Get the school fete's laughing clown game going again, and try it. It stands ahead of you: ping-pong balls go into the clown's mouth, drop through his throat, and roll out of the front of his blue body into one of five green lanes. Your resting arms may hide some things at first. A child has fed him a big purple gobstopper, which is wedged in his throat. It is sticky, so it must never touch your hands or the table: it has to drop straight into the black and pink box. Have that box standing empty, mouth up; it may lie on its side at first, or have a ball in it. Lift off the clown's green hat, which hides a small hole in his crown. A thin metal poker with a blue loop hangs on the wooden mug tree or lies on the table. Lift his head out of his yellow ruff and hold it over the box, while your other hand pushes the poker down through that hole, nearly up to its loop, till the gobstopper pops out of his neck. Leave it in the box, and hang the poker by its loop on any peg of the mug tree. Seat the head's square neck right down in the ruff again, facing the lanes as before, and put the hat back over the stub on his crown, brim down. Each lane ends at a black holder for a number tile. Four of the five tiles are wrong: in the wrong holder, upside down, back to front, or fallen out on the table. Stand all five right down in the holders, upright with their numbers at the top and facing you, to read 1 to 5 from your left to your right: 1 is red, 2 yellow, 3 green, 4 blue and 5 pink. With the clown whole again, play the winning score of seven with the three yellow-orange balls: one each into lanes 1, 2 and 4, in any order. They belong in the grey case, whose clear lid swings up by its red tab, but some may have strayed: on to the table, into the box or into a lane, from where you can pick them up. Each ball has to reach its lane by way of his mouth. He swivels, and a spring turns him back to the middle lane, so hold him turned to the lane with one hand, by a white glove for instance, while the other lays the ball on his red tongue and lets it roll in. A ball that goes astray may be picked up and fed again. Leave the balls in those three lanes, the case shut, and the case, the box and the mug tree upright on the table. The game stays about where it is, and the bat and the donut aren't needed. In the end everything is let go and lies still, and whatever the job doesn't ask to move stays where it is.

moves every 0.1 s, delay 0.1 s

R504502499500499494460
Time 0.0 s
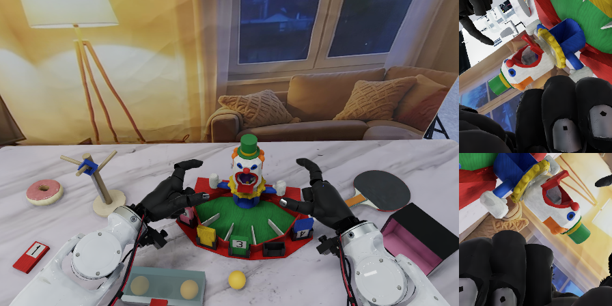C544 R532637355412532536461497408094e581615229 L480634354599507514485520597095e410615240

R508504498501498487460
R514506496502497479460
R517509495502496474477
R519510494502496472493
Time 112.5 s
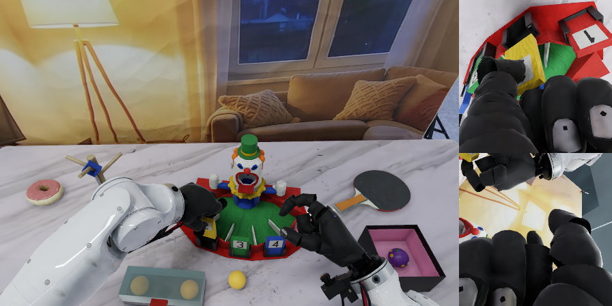C544 R520616323401490504496499400023e599603224 L482651345527596491531500595009e410610255

hold
hold
L500501500501500501495
L500503499
L500503498
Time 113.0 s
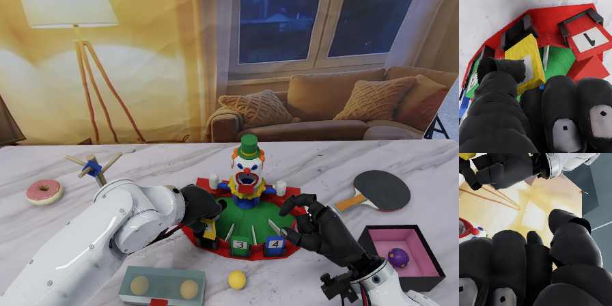C544 R520616323401490504496499400023e599603224 L482651345526596492531499595009e410610255

hold
L500501500
L500502500
L500505500
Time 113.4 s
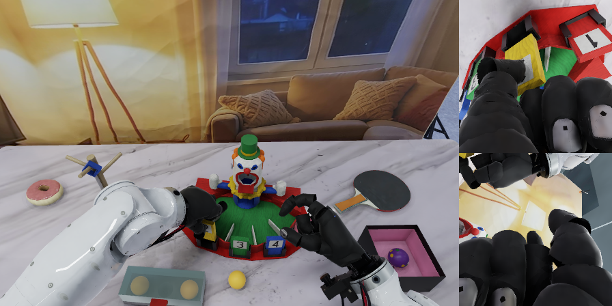C544 R520616323401490504496499400023e599603224 L483652345526596492531499595009e410610255

L500508500
L500509499
L500508499
L500508500
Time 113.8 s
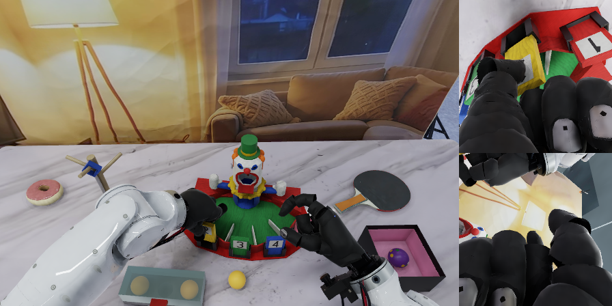C544 R520616323401490504496499400023e599603224 L482654345526596493531499595009e410611254

L500509500
L501509500
L501509499
L500508499
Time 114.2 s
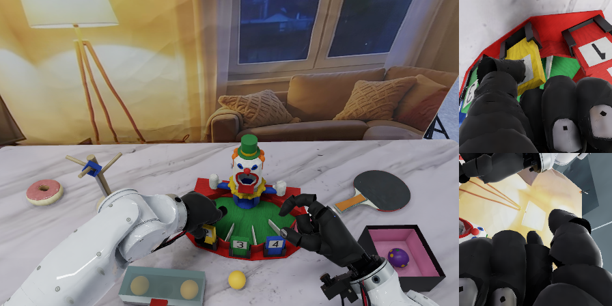C544 R520616323401490504496499400023e599603224 L482658346526596493531499595009e410611254

L500508500
L500509500
L501507500
L500503499
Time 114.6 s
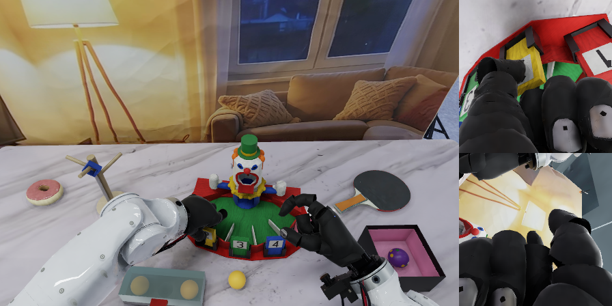C544 R520616323401490504496499400023e599603224 L482660346526596493531499595009e411611254

hold
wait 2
L500501499500500501537
L500501499500500501537
L501501500500500500521
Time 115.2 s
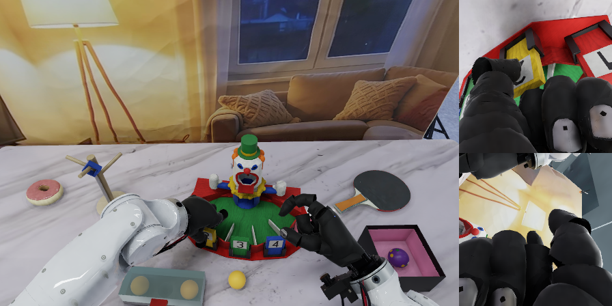C544 R520616323401490504496499400023e599603224 L482661345525596492531499595036e411611254

L501499501
hold
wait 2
L501487500
L502475499
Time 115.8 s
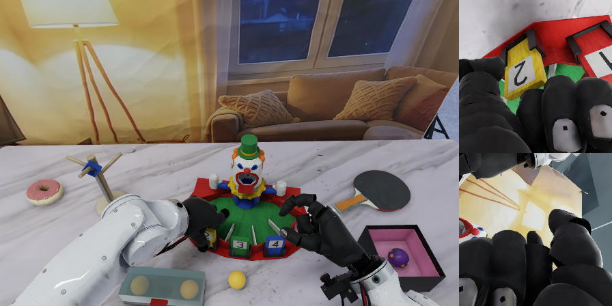C544 R520616323401490504496499400023e599603224 L483658345525596492531500595038e410612251

L497472482497493493500
L490477463493486487500
L484492448489482484500
L483499444488480482500
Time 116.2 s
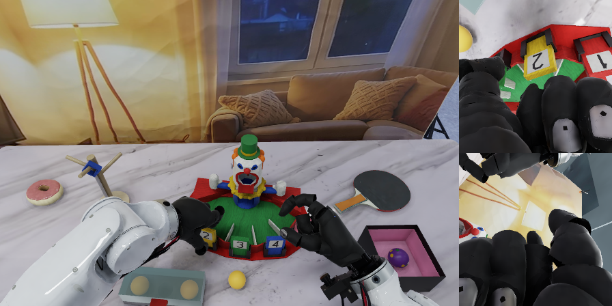C544 R520616323401490504496499400023e599603224 L480650333542590490514505599038e406612241

L481503446488480481500
L481503450488480481500
L480504458487479482500
L480503464487479482500
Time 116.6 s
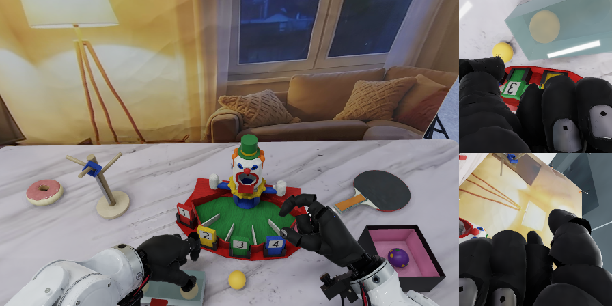C544 R520616323401490504496499400023e599603224 L473650314569572492488522597038e403610216

L481502470488479481500
L481503473488479481500
L481503474487479481500
L480502474487479482500
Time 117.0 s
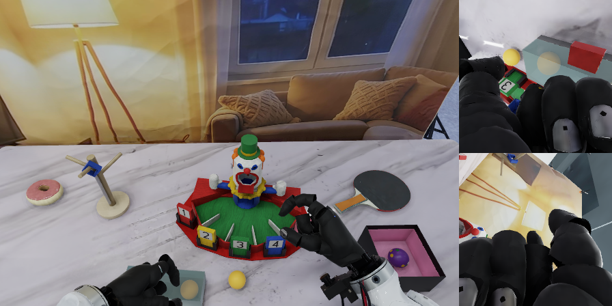C544 R520616323401490504496499400023e599603224 L467650303587549505471544585038e408604196

L480502475488479482500
L481503475488479481500
L481506480487479481500
L480508485487479482500e524488477
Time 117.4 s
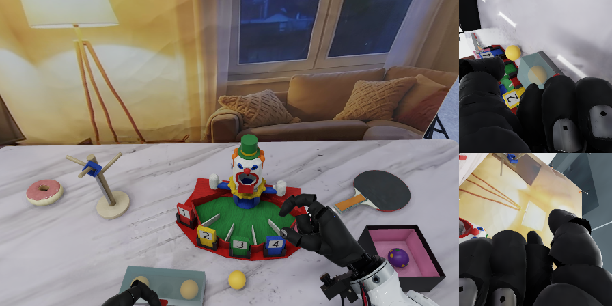C544 R520616323401490504496499400023e599603224 L460651294593525525464567565038e418599182

L480513492488479482500e524494486
L481517496488479482500
L481520503487479482500
L482521507488479482500
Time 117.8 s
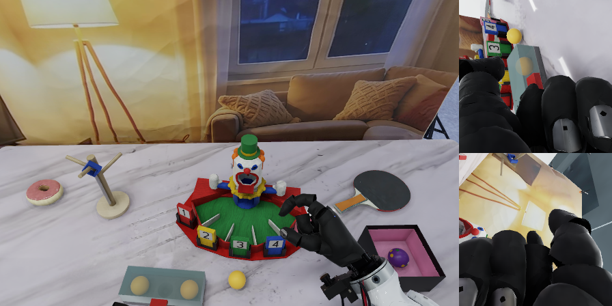C544 R520616323401490504496499400023e599603224 L452657293585505553471588537038e429599178

L485516508492484486500
L489513506493488490500
L493506504496494495500
L497502503
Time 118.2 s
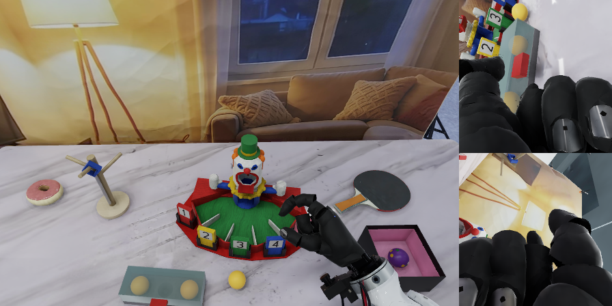C544 R520616323401490504496499400023e599603224 L449661295577500564478594526038e435601179

L498500501
hold
hold
L510504505
L520509510
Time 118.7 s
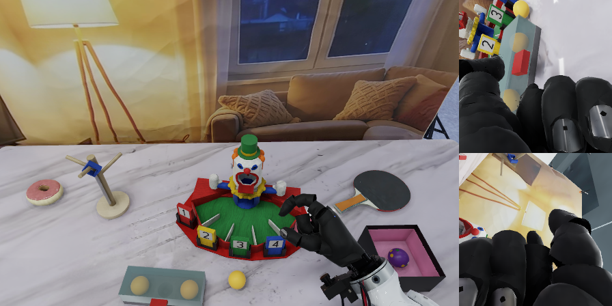C544 R520616323401490504496499400023e599603224 L449662296577501564478594526038e436602180

L526508512
L527506512
L519490510
L511476509
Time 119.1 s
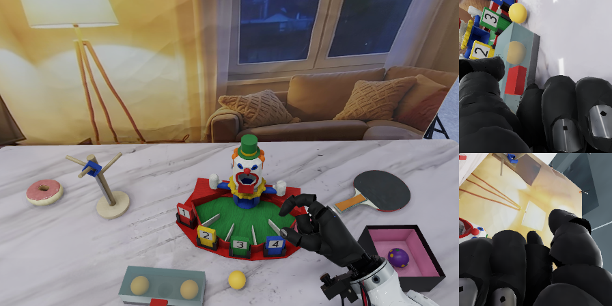C544 R520616323401490504496499400023e599603224 L458664300577501564478594525038e439605183

L504468515
L503468518
L502469524
L502472528
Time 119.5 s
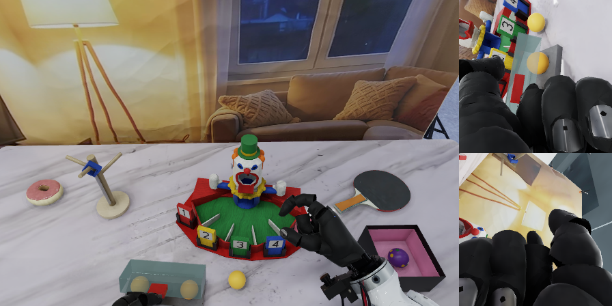C544 R520616323401490504496499400023e599603224 L459652306577501564478595524038e439607186

L503478533
L504482536
L504489537
L503496536
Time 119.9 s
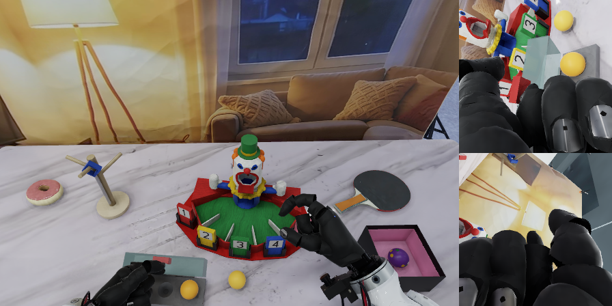C544 R520616323401490504496499400023e599603224 L461646319577500564479594525038e439613196

L502501530
L502502524
L501502513
L501501505
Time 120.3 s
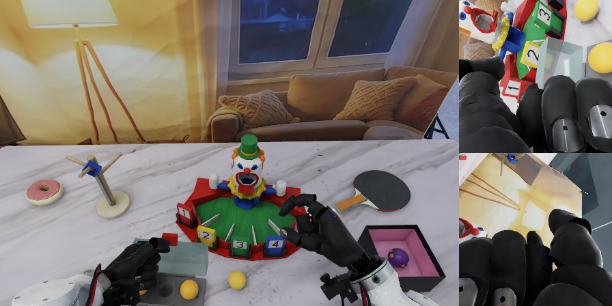C544 R520616323401490504496499400023e599603224 L461646328577500564479594526038e439617205

hold
hold
hold
hold
R498508509497502495527 L489497496501500500507
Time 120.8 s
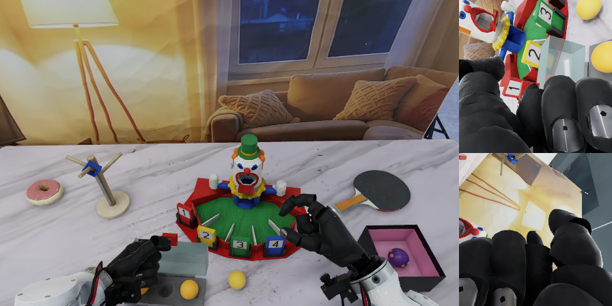C544 R520616323401490504496499400023e599603224 L461647328577500564478594526038e438618205

R495516517494503490527 L479494491501500500507
R490526523491504484512 L479491499504504507500
R487534527489505479500 L486489510508510513500
R485538516490507476500 L501490523512515517500
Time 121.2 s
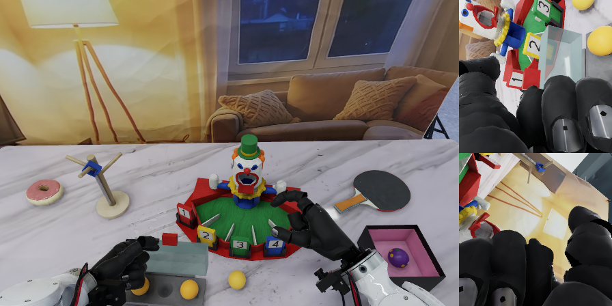C544 R517629332402515511487487402048e598604226 L455643329581503559472590533044e431617207

R484538504492509475500 L512496531512517520500
R482540493494511475500 L519498534512518520500
R481541489496512475500 L519497535513518519500
R481541474498512478500 L519498534513517519500
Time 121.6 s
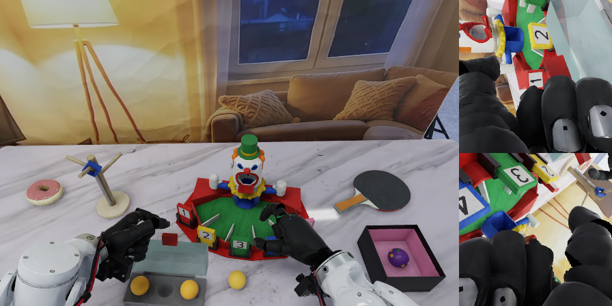C544 R512647332418553523466488407048e594607226 L460643342590519540460572557044e418618221

R481539462501512479500 L518498534513517520500
R484533462500509485500 L519497534513518520500
R486524468499506490500 L518497535513517520500
R495513484500504495500 L518497535513517520500
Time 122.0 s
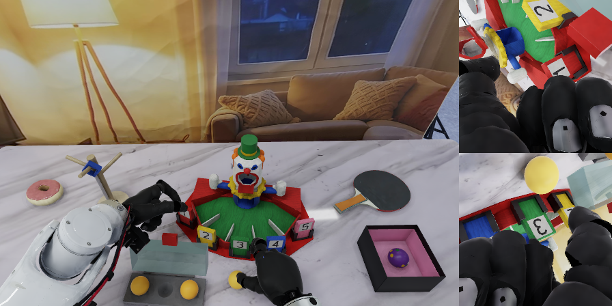C544 R507659319438570535451500413048e587612222 L467642355589539524459546579044e412615240

R497505493 L518497535512517520500
R501502499 L517497535512517520500
L517496535513517520500
L517497534512516519500
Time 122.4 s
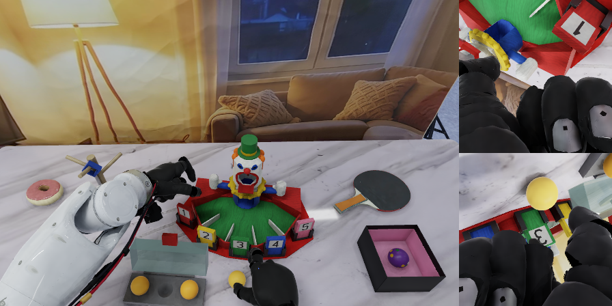C544 R506660317438570535450500413048e585612220 L474642369578561512471519594044e412610257

L518497533511516518500
L514497527509513514500
L510496521507509511500
L505498511504504506500
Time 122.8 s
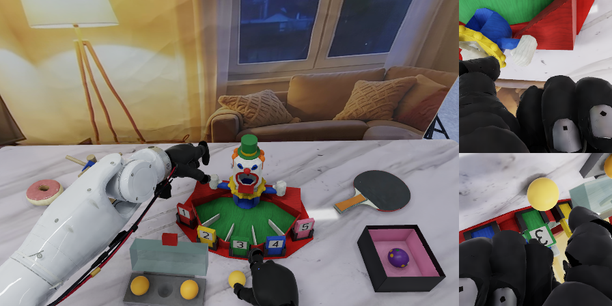C544 R506660317438570535450500413048e585612220 L479642380565576508487501599044e415604270

L504498503
hold
hold
R497509502 L504510500
R494517504 L507519500
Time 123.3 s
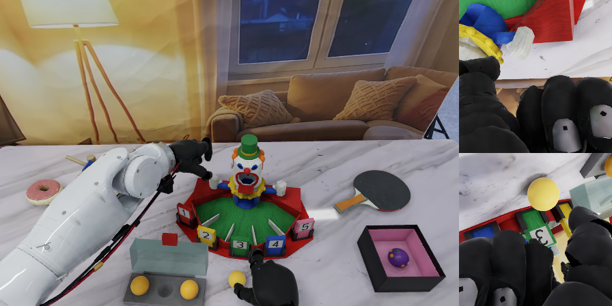C544 R505661318438570535450500413048e584613220 L480642381564577509487499599044e417603272

R491523505 L509526499
R490524506 L509529499
R492521505 L508525499
R494516505 L506520499
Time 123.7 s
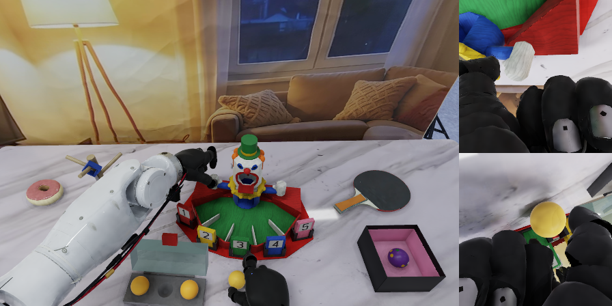C544 R502671319438570535450499413048e579616222 L483652381564577509488499599044e420605272

R497508503 L504510499
R499502502 L502504499
hold
R499499501
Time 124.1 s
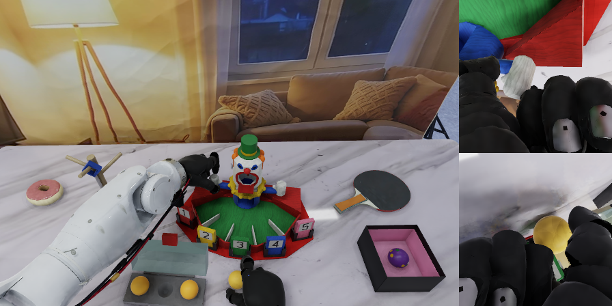C544 R501673320438570535450500413048e577617223 L484654381564577508488500599044e422605273

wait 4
R500500500500500499476 L500500500500500500481
R500500500500500500476 L500500500500500500481
R500500500500500500492 L500500500500500500494
R500500500500500500495
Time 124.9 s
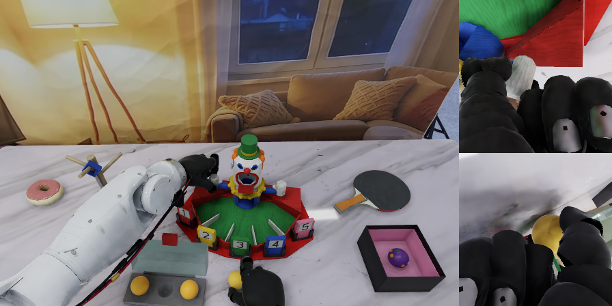C544 R501673320438570535450500413036e577617223 L484654381564577508488500599028e422605272

R500500500500500500495
R500500500500500500495
R500500500500500500505
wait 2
R503493498 L500500493500495500500
R506486497 L499500486500490500500
R510473495 L503500476500485499500
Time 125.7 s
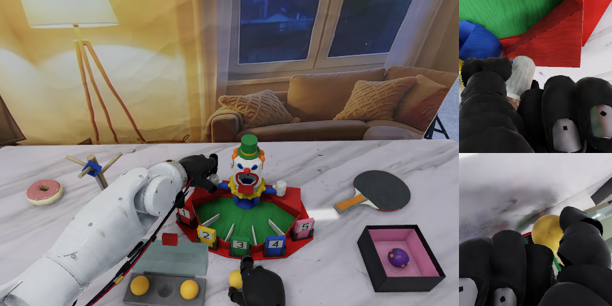C544 R502670320439571536450500413036e579616222 L484654379563577513480499598028e422607269

R513465494 L505501471500482499500
R515460512503505503500 L509501472499485499500
R516460531505511506500 L510501477499488499500
R516459543506514507500 L508500487500494499500
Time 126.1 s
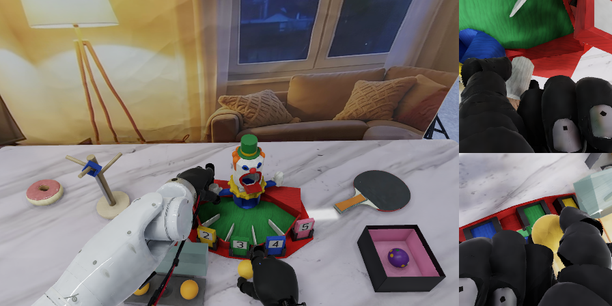C544 R508656324439568542444500417036e582614222 L484654371557577528457499590028e422613260

R515459548507515508500 L507501493
R515459550508515508500 L502500498
R516461549508515507500 L502500499
R514467547507514507500 L502500499
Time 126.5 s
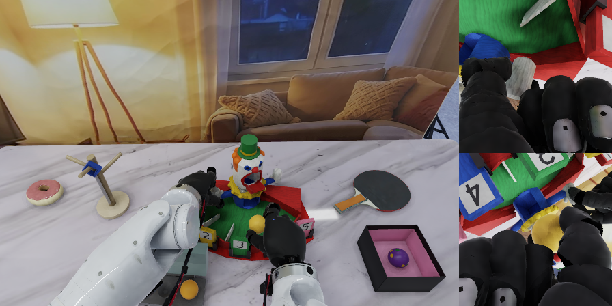C544 R514641343444556560428501431036e574618227 L485654369557577529456499590028e423614258

R511473546506512506500 L502500499
R503490537503507503500
R496504528501503501500
R496507514
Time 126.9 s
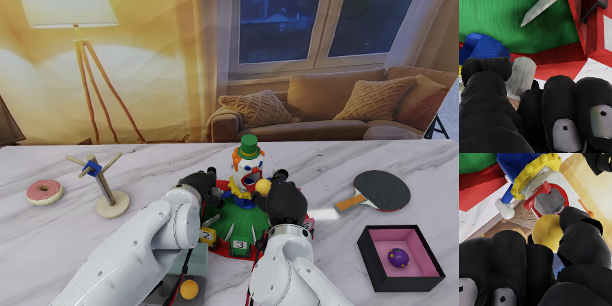C544 R516636358448550569420500440036e565620235 L486654369558576529456499590028e423614258

R499501505
hold
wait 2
R498503506
R496507512
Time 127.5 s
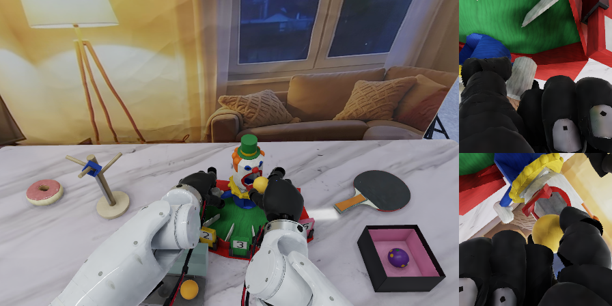C544 R515637360448550569420500440036e563621238 L486654369558576529456499590028e423614258

R496508514
R496507513
R498503508
R500501503
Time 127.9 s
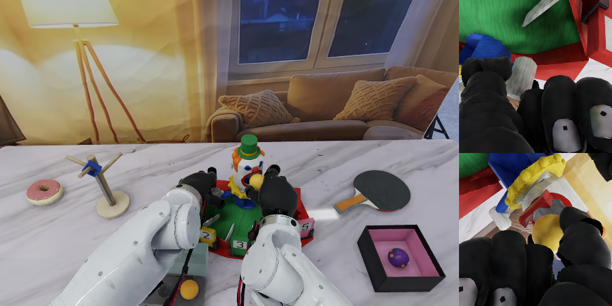C544 R513639364448550569420500440036e561621241 L486654369558576529456499590028e423614258

hold
hold
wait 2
R500500500500500500521
R500500500500500500521
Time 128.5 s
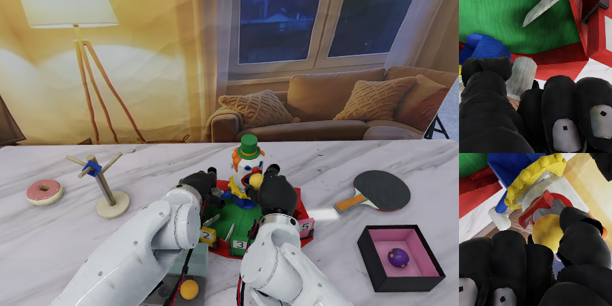C544 R514640364448550569420500440040e560621241 L486654369558576529456499590028e423614258

R500500500500500500509
hold
hold
hold
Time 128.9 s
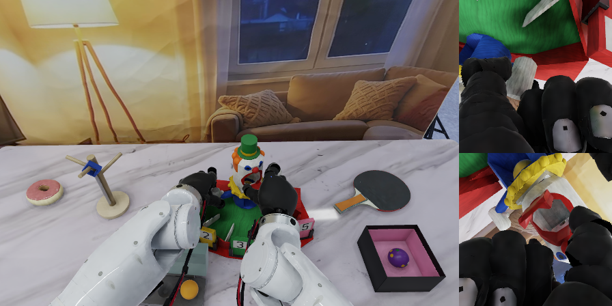C544 R514640364448550569420500440049e560621241 L486654369558576529456499590028e423614258

hold
hold
R504494491
R508489483
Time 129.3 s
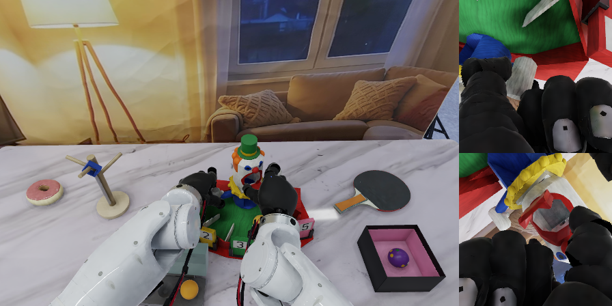C544 R514638363448550569420500440049e563620240 L486654369558576529456499590028e423614258

R515491485498492497500
R520495492496483493500
R526500505496478490500
R525503515495476490500
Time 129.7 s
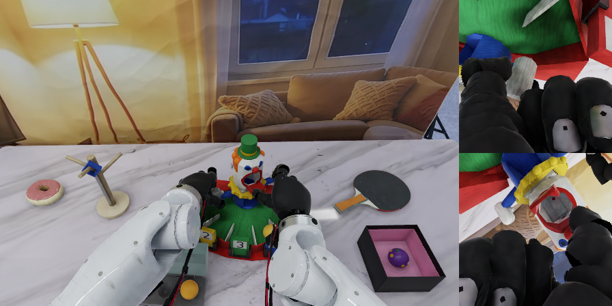C544 R520637360438557554435501424049e577615240 L486654369558576529456499590028e423614258

R527504521495476489500
R527505522496477488500
R527506522496478488500
R525507520495478489500
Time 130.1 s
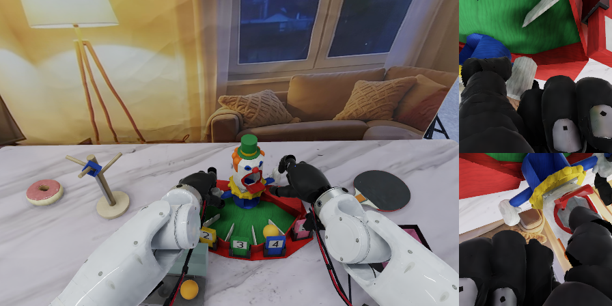C544 R528640367433570525467502406049e591605250 L486654369558576529456499590028e423614258

R521505518496483492500
R518503515497487494500
R509502507498493496500
R505500504
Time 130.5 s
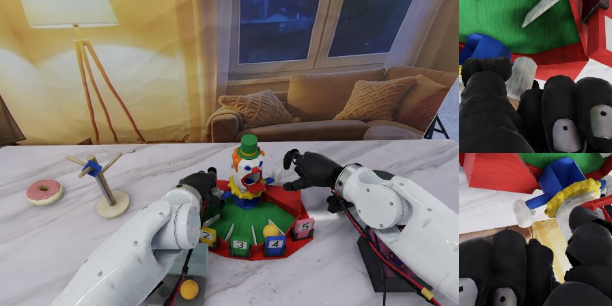C544 R535641372436576509486500401049e594600258 L486654369558576529456499590028e423614258

hold
hold
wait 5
L498500506500505500500
L495500513500510500500
